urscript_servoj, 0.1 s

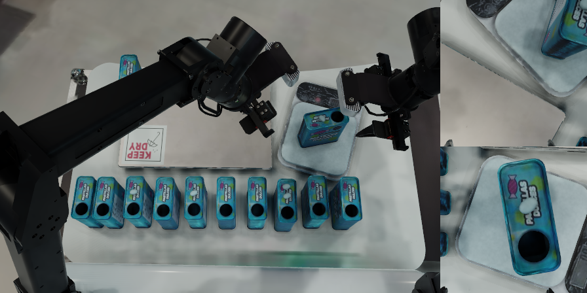R joints 3 101 77 -63 -25 -88, 325 -213 165, -3 42 -91, 100 4 -1, 55. L joints -42 111 90 -41 6 17, 348 -27 178, 23 -39 -89, -86 -52 0, 51. Camera 0 1 872, 36 5 -93, 3 -100 -4
servoj([0.0550, 1.7576, 1.3490, -1.1056, -0.4378, -1.5441]) # right
rq_move(95) # right
servoj([-0.7258, 1.9432, 1.5752, -0.7206, 0.0966, 0.2903]) # left
rq_move(107) # left

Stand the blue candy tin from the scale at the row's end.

servoj([0.1075, 1.9175, 1.5249, -1.1693, -0.4324, -1.6649]) # right
rq_move(94) # right
servoj([-0.6144, 1.8077, 1.3701, -0.6201, 0.0134, 0.1265]) # left
rq_move(108) # left
